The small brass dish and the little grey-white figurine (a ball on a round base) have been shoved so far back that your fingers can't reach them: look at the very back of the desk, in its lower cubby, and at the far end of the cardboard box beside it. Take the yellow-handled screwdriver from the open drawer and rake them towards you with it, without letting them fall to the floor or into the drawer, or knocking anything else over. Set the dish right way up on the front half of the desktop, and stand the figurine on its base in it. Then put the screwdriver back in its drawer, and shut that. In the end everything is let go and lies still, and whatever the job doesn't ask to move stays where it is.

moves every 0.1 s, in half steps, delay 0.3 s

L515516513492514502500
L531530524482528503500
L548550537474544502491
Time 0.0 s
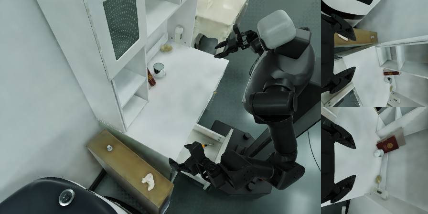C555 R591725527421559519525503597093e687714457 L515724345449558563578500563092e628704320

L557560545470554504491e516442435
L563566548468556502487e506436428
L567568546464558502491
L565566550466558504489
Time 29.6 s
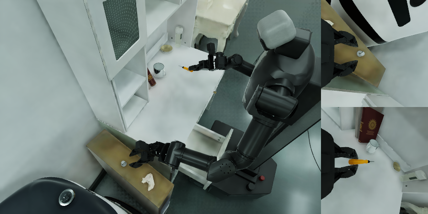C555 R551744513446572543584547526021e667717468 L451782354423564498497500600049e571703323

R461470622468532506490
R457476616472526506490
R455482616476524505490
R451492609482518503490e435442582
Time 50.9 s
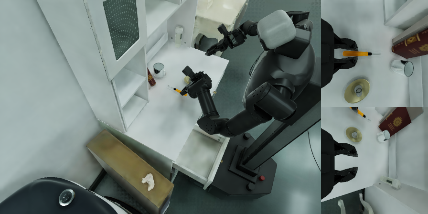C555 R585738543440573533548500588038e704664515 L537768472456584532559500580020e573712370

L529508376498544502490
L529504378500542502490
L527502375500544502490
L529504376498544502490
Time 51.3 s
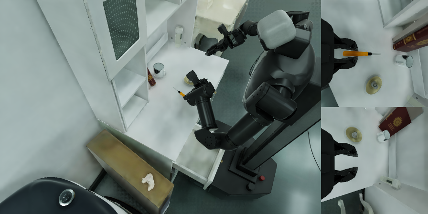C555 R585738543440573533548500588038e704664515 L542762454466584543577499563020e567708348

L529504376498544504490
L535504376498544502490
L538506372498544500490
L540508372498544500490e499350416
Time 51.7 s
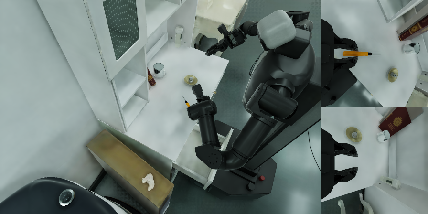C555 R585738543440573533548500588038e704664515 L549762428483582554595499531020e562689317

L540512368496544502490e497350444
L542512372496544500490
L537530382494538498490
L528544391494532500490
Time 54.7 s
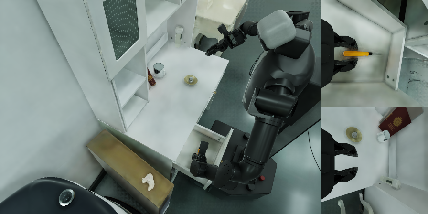C555 R585738543440573533548500588038e704664515 L565825377518583554595500469028e578696309

hold
hold
L500480496500500500512
L498462494500500500512
L497426486500500502508
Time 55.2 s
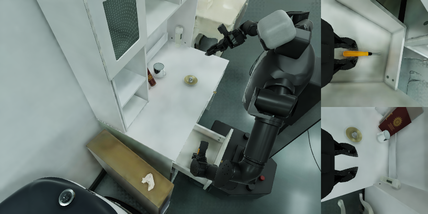C555 R585738543440573533548500588038e704664515 L565825377518583554595500469024e578695308

L499398482
L510386471500502500496
L518388463
L525390455500504500492
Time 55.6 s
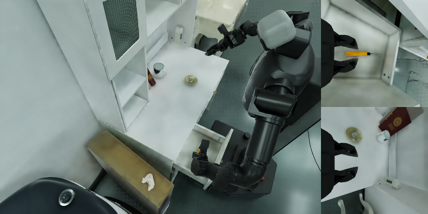C555 R585738543440573533548500588038e704664515 L565814375517583554595500470034e575686302

L527388455500504500493
L533400450496498498491
L541414444494492498493
L558440431490482497488
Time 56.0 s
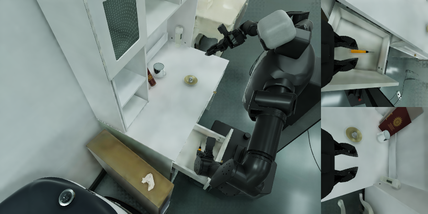C555 R585738543440573533548500588038e704664515 L567790368516582554595501470028e565661295

L569460422486472497491e464440534
L585484415482462497488e483478517
L593500411480456497492
L585526425484460495488
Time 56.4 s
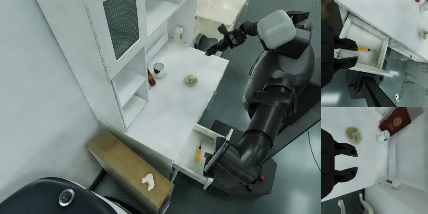C555 R585738543440573533548500588038e704664515 L573775357509585552598501481017e556639299

L568544442488466495492
L530576468492480500500
L511600489496492500500
L488598505
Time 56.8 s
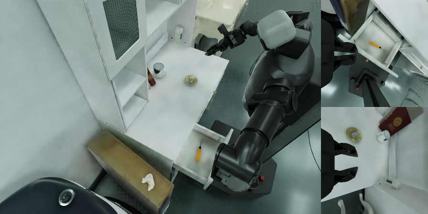C555 R585738543440573533548500588038e704664515 L589778340494591542599500513000e559643297

L483588509
L486550507
L490516503
L496502502
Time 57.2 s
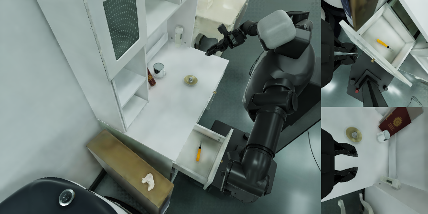C555 R585738543440573533548500588038e704664515 L591797339494592540599499516000e568656292

hold
hold
L481500511
L465500520
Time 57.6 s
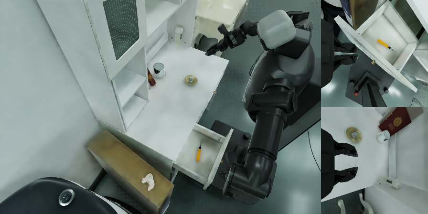C555 R585738543440573533548500588038e704664515 L590799339493591540599500517000e570660292

L458498526502498500500
L461498524
L438498536508490506500
L419498547514480509500
L407498553517476509500
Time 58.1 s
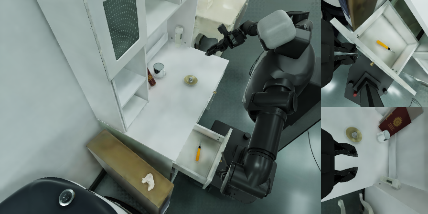C555 R585738543440573533548500588038e704664515 L586799342494592539598499518000e569660292

L403498552517474509500
L405498550515474511500
L407496553516476509500
L407496551516474509500
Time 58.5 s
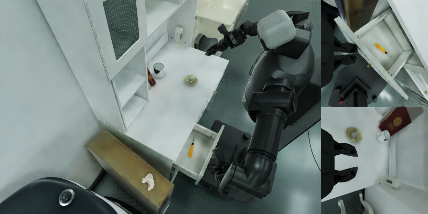C555 R585738543440573533548500588038e704664515 L572799350485588546595500531000e570662292

L403496552515474511500
L411496549514478509500
L415494545514482507500e522534505
L432494536508490506500e516526505
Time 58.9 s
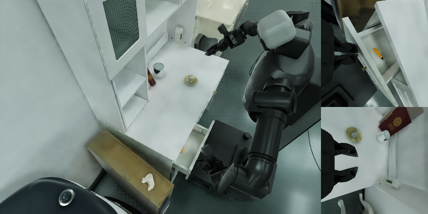C555 R585738543440573533548500588038e704664515 L555799360472582551588500548000e572668293

L442494529504494504500
L457498523
L457496523
L463496520
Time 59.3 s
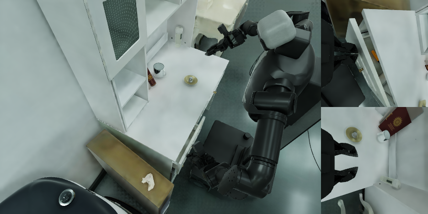C555 R585738543440573533548500588038e704664515 L541799368464577553582500557000e575673294

L469496516
L481496509
L490496503
L494498502
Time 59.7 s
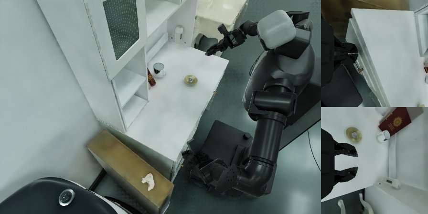C555 R585738543440573533548500588038e704664515 L534799372464577553582500557000e574675296

L496498502
L496498502
L496498502
L496498502
L496498502
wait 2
L529494482500500500514
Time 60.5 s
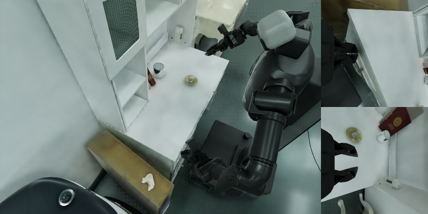C555 R585738543440573533548500588038e704664515 L533799373464577553582500557000e574676296

L558488465500500500506
L575484456498502498525
L573476456496502496521
L560470461498502496540
L558472463498502496530
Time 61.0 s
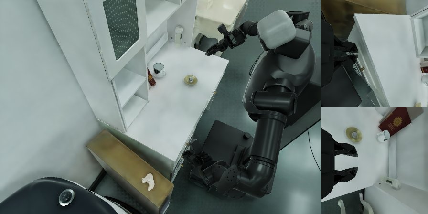C555 R585738543440573533548500588038e704664515 L537796369461575553581501558007e574672294

L544488475496502496519
L527500490498502496507
L512502497
L512504495
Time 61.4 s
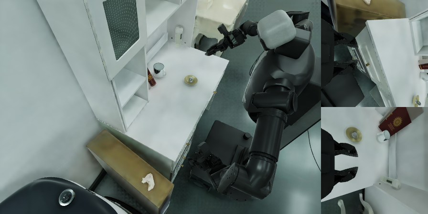C555 R585738543440573533548500588038e704664515 L547790362462576553582501558048e571664292

L512504495
L512506495
L508504496
L504502496
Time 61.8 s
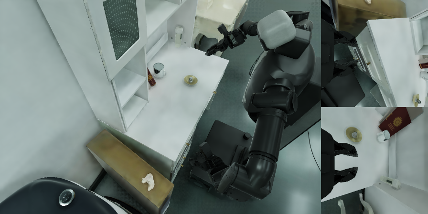C555 R585738543440573533548500588038e704664515 L548789362462576553582500558049e571663292

L504502498
hold
hold
hold
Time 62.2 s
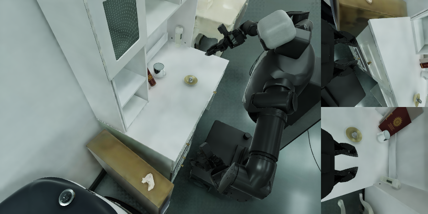C555 R585738543440573533548500588038e704664515 L549790362463576553582500557049e571663292

hold
hold
hold
hold
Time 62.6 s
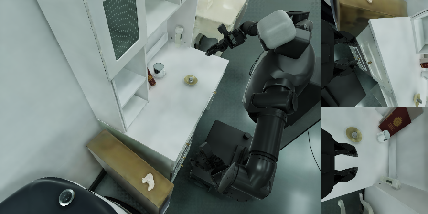C555 R585738543440573533548500588038e704664515 L549790362463576553582500557049e571663292

hold
hold
hold
hold
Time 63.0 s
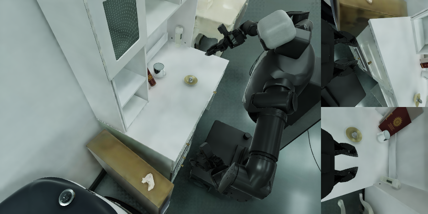C555 R585738543440573533548500588038e704664515 L549790362463576553582500557049e571663292

hold
hold
hold
hold
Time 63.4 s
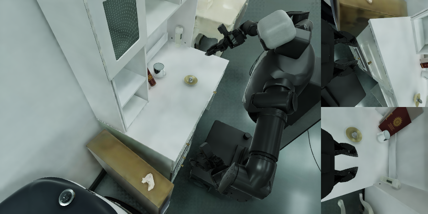C555 R585738543440573533548500588038e704664515 L549790362463576553582500557049e571663292

done
